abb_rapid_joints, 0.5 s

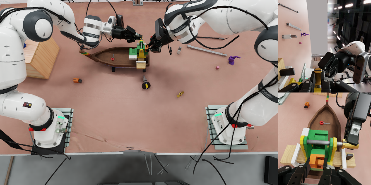R joints 45 12 -2 -129 82 149 -119, 411 -57 170, 1 71 -71, 100 -1 0, 29. L joints -12 47 -17 -99 -90 104 56, 480 -10 189, -28 -96 2, 0 2 100, 15. Camera -225 8 1027, 37 -1 -93, -2 -100 0
T_ROB_R: MoveAbsJ [44.6,12.1,-2.2,-129.2,82.3,148.6,-118.7], vmax, fine, tool0;
T_ROB_R: g_MoveTo 28.9;
T_ROB_L: MoveAbsJ [-11.6,46.7,-17.2,-99.5,-89.8,104.0,55.8], vmax, fine, tool0;
T_ROB_L: g_MoveTo 15.2;

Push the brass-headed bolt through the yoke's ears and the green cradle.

T_ROB_R: MoveAbsJ [44.6,12.1,-2.2,-129.2,82.3,148.6,-118.6], vmax, fine, tool0;
T_ROB_R: g_MoveTo 0.4;
T_ROB_L: MoveAbsJ [-11.7,44.8,-17.5,-102.7,-90.8,104.8,57.2], vmax, fine, tool0;
T_ROB_L: g_MoveTo 0.0;
